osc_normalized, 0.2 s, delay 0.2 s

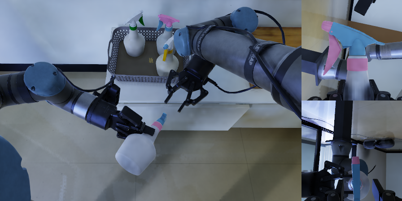R 373 -89 582, -76 59 -27, -60 -80 -7, 45. L 270 -9 604, -41 -91 -11, 16 -19 97, 36. Camera 79 -4 1174, 46 -2 -89, -3 -100 1

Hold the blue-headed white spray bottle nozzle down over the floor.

[-0.105, 0.086, -0.040, 0.001, -0.006, -0.002, 0.05, 0.000, 0.000, 0.000, 0.000, 0.000, 0.000, 0.46]
